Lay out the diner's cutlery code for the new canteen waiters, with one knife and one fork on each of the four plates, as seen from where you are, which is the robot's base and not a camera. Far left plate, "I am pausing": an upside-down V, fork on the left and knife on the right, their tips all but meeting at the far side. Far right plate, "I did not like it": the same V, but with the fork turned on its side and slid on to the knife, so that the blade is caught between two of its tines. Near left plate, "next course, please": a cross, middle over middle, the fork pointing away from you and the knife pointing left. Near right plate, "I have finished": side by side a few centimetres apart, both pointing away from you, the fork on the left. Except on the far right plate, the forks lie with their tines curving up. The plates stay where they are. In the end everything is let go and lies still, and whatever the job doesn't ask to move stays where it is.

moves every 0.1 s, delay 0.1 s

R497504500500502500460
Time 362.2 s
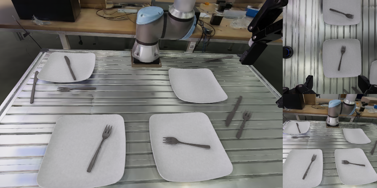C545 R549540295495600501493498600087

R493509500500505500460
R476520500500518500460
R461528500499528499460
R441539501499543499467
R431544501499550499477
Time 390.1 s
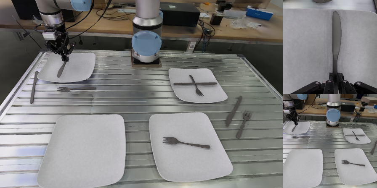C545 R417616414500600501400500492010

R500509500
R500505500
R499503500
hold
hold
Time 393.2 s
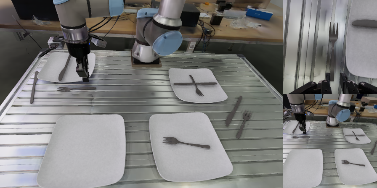C545 R453610375500600500485500599022

R502503498
hold
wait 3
R500504500
R499508500
R498515500
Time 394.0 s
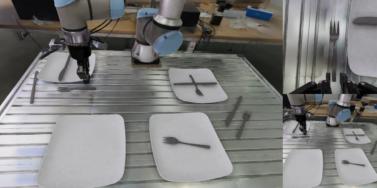C545 R453612374500600500486500599022

R497518500
R498520501
R498518501
R500515501
R500511500
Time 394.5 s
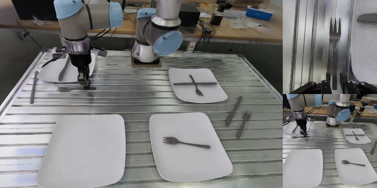C545 R452619374500600500486500599022

R501507500
R500504500
hold
hold
hold
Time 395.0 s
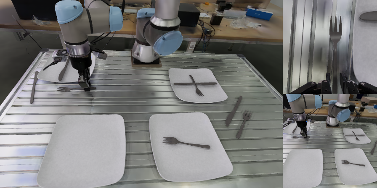C545 R452622374500600500486500599022

hold
R500500500500501500478
R500500500500501500478
R500500500500501500478
R500500500500500500491
R500500500500500500491
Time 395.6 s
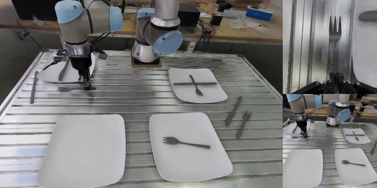C545 R452622374500600500487500599009

R500500500500500500491
R500493500
R500486500
R498474501500498500491
R497468503500497500491
R490468514500486500491
R485472525500477501491
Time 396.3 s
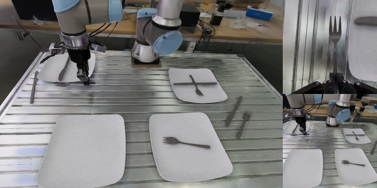C545 R452613375501600500483500599009

R476483541500461501491
R472492549500454501491
R481499537500466500491
R480499537500466500491
R488499523500479500491
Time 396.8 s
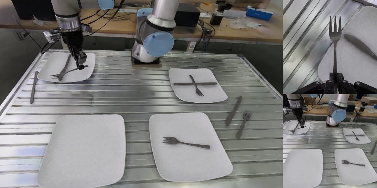C545 R442608392500600500434500575009

R480500537500466500491
R488500523500478500491
R479502538500465500491
R476504543500459500491
R473509550500455500491
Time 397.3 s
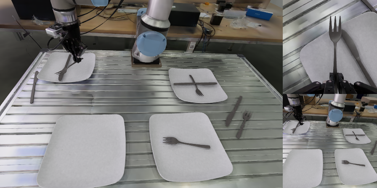C545 R434608406500600500407500536009

R478514540500463500491
R487518523500479500491
R493520512500488500491
R499519503
R500517502
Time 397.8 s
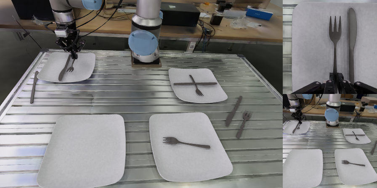C545 R427615419500600500400500493009

R500512500
R500509500
R500505500
R500503500
hold
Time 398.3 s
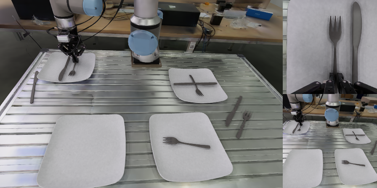C545 R427620419500600500400500492009

hold
hold
hold
R500500500500501500514
R500500500500501500513
R500500500500500500513
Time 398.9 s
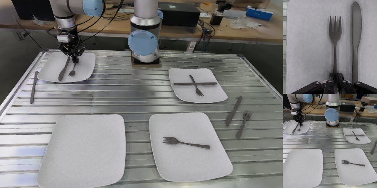C545 R427620420500600500400500492013

R500500500500500500505
hold
hold
hold
hold
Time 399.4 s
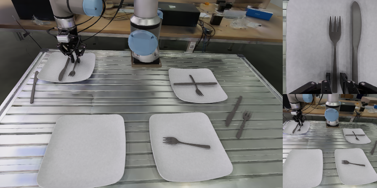C545 R427620420500600500400500493022

R500494500
R500488500
R499477499
R498471498500502500500
R495471491500512500500
R492476485500522500500
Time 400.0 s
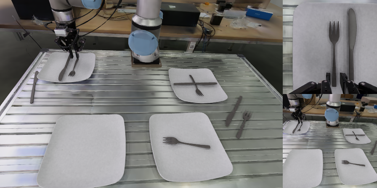C545 R427612419500600500400500495022

R487487475500536500500
R484494469500545501500
R483500463500552500500
R482500462500554500500
R482500461500554500500
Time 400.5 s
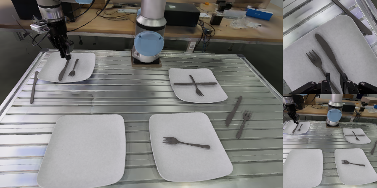C545 R421608406500600500417500556022

R482500461500555500500
R482500462500554500500
R482500462500555499500
R482500461500554500500
R482500461500555500500
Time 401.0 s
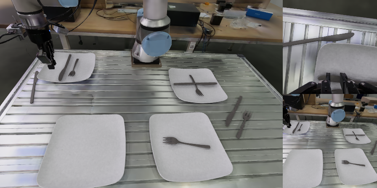C545 R412608388500600500491500600022

R482500462500554500500
R482500462500554500500
R482500462500554500500
R483501462500553500500
R485504468500545500500
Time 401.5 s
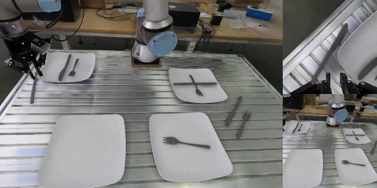C545 R404608370500600500571500570022

R488508473500537500500
R493510484500523500500
R495509491500513500500
R498505497500504500500
R499502499
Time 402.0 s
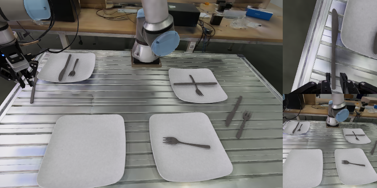C545 R400611361500600500595500533022

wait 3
R499503504
R497508508
R495515514
R494519517
R496520515
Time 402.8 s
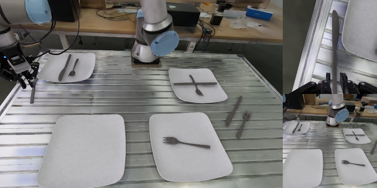C545 R399614364499600500595500532022

R497519511
R499515505
R499512503
R500507501
R500504501
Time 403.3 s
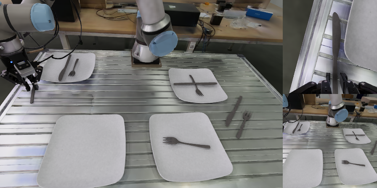C545 R398621368500600500595500532022

hold
hold
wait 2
R500501500500500500478
R500501500500500500478
R500501500500500500478
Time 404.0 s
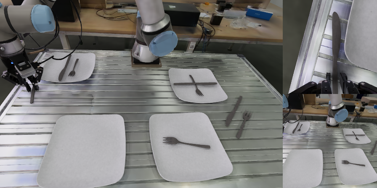C545 R398622368500600500595500532016

R500500500500500500490
R500500500500500500490
R500500500500500500490
R499500500
R498499499
R496497499
R495495499
R496484499
R498473499
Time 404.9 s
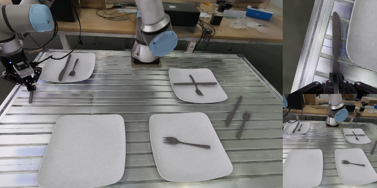C545 R397621368500600500595500532010

R503465494500507500490
R508465490500514500490
R520474478500530500490
R528483470500541501490
R537494462500552501490
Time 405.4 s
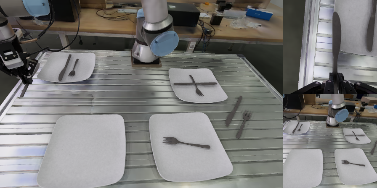C545 R401609363501600501600499507010

R539497460500556501490
R540498459500558500490
R540498459501558500490
R541498459501558500490
R541498459501558500490
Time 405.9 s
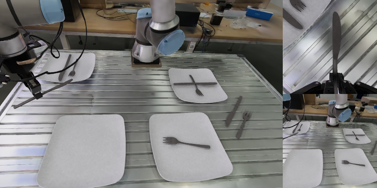C545 R419608345501600501567500426010

R540498459500558500490
R540498458500557500490
R541498458500557500490
R540499458500558500490
R540500459499558500490
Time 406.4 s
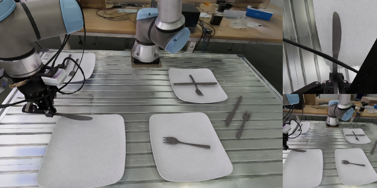C545 R438608326502600500480501402010

R540501459499558500490
R535506464499549500490
R530511469500542500490
R518516480500526500490
R510517488500515500490
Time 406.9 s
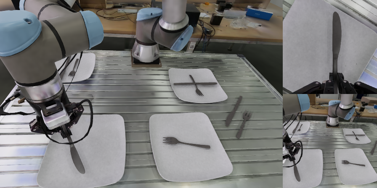C545 R454611310502600498415500447010

R502517496500504500490
R502516498
R501512499
R501509499
R501505500
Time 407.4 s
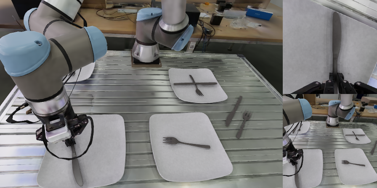C545 R456618308502600498411501454010

R501503500
hold
hold
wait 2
R500500499500500500514
R500500499500500500512
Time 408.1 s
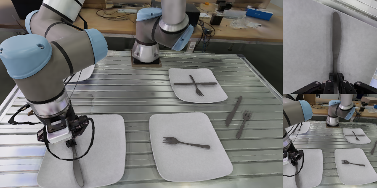C545 R456619308502600498411501454010

R500500500500500500512
hold
hold
hold
R500493500
R500486500
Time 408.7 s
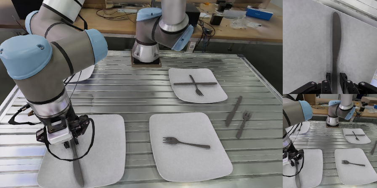C545 R456619308502600498411501454022

R502476499500501501500
R504471499500503501500
R520474499500512500500
R533481500500520500500
R556491500500533500500
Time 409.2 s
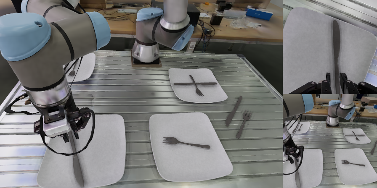C545 R460609308501600498407500462022

R568496501500540500500
R578499500500545500500
R578499500500545500500
R579500500501546500500
R578500501501546500500
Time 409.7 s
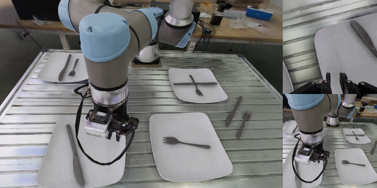C545 R493608309500600498404501527022

R579500501501546500500
R579499501500546500500
R579499501500547500500
R579499501500546500500
R578500501500546500500
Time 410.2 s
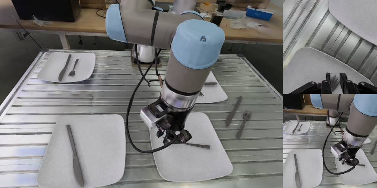C545 R529607309499600499448500585022

R578501501500545499500
R567503501500539499500
R557504500500533499500
R534506500501520500500
R520506499500512500500
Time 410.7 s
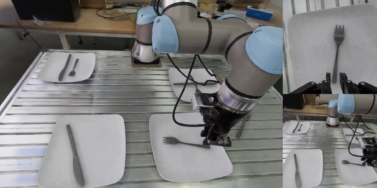C545 R560608310500600500508500600022

R506504500500503500500
R503502500
hold
hold
hold
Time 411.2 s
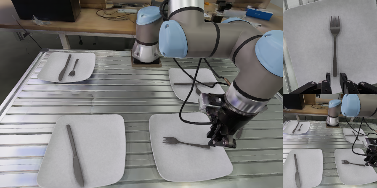C545 R563609310500600500515500599022

R499505501
R498508501
R497515501
R496518501
R497520502
R498518501
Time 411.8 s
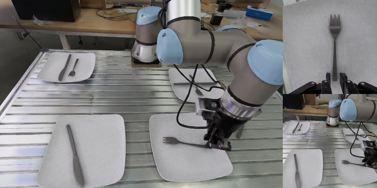C545 R562615310500600500514500599022

R499515500
R499512500
R499507500
R499504500
hold
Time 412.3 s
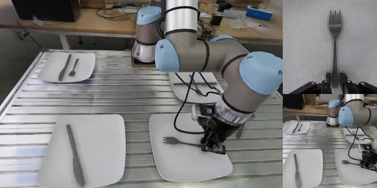C545 R562620310500600500514500599022

hold
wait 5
R500500500500500500478
R500500500500500500478
R500500500500500500479
R500500500500500500490
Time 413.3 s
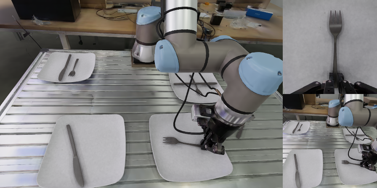C545 R562621310500600500515500599010

R500500500500500500490
R500500500500500500490
R500493500
R500487500
R498475500
R497469500500498500490
R484469506500493498490
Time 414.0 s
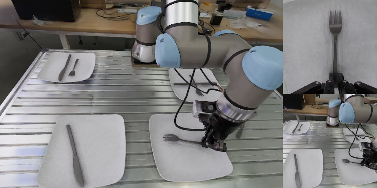C545 R562616311500600500514500599010

R474474512499487497490
R454485523499480495490
R445493529500474494490
R435498533501471493490
R434498533501470493490
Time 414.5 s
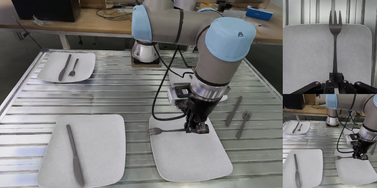C545 R544608320506600501486500599010

R433498534502469494490
R433498535502469494490
R435499534503470494490
R435501533503471494490
R447504527503476496490
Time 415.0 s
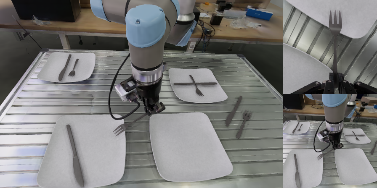C545 R513608335514598510441500581010

R458505522503481497490
R478507512502490499490
R488507506501495499490
R497507500
R499506501
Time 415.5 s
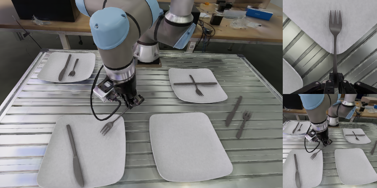C545 R499611342515597517425500566010

R501505500
R501503500
hold
R500501500
hold
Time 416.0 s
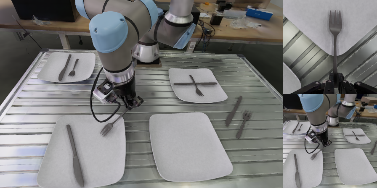C545 R499612343515597517424500566010

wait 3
R500500500500500500516
R500500500500500500516
R500500499496502496516
R501501499491503492508
R500501499481508483500
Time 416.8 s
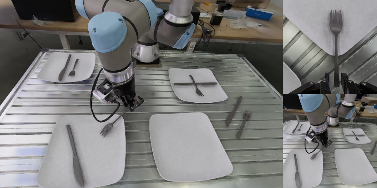C545 R499613342518597514425504566026

R500501499473511477500
R499501499467514471500
R500501498465514469500
R499500498468513471500
R499500499471513474500
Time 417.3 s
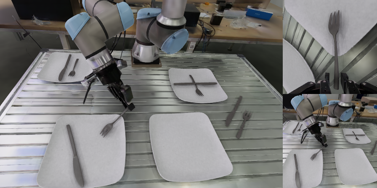C545 R499614342553577466452561563026

R499500500481508483500
R499500500489505490500
R499500500497501497500
hold
hold
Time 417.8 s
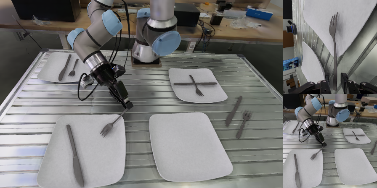C545 R499614342563554445473582550026

hold
R500500500500500500474
R500500500500500500474
R500500500500500500475
R500500500500500500490
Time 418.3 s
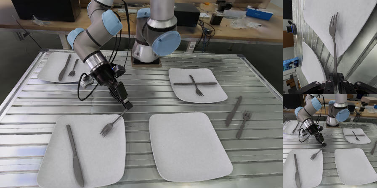C545 R499614342563554445473582550009

R500500500500500500494
R500500500500500500494
R500497500500500500494
R500494500
R499490500
